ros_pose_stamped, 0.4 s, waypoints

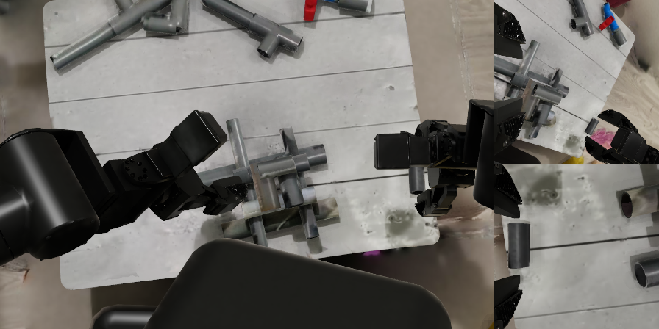R 343 -241 14, 0 14 -99, 100 2 0, 69. L 321 65 204, 32 -49 -81, -80 -60 4, 49. Camera 119 29 1308, 18 0 -98, 2 -100 0
right_pose: {position: {x: 0.3432, y: -0.2411, z: 0.0137}, orientation: {x: -0.697, y: -0.713, z: -0.049, w: 0.050}}
right_gripper: {position: 0.0689}
left_pose: {position: {x: 0.3212, y: 0.0654, z: 0.2042}, orientation: {x: 0.854, y: -0.422, z: 0.263, w: 0.154}}
left_gripper: {position: 0.0493}

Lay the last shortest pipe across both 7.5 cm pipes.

right_pose: {position: {x: 0.3422, y: -0.2410, z: 0.0131}, orientation: {x: -0.697, y: -0.714, z: -0.049, w: 0.051}}
right_gripper: {position: 0.0459}
left_pose: {position: {x: 0.2752, y: 0.1791, z: 0.2063}, orientation: {x: 0.895, y: -0.158, z: 0.407, w: 0.086}}
left_gripper: {position: 0.0801}
